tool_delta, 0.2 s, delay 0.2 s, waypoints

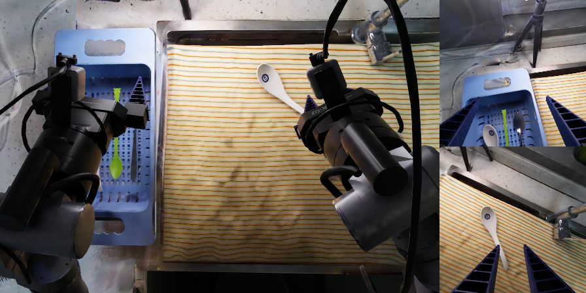R 126 740 112, -18 80 57, 90 -9 42, 38. L -218 714 137, 11 61 78, 99 0 -14, 103. Camera 870, -5 100 4, 100 5 0

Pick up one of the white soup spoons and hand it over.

R486480522509484486499
